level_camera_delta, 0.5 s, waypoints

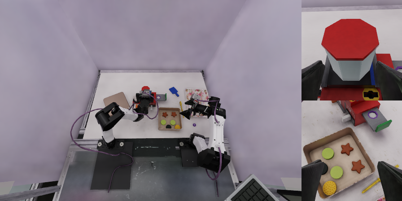R 235 722 370, -81 34 47, 50 0 87, 82. L -38 803 537, 1 5 100, 100 1 -1, 83. Camera 945, 1 86 51, 100 -1 0

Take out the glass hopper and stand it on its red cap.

R500500500500500500501 L502505521500502500499
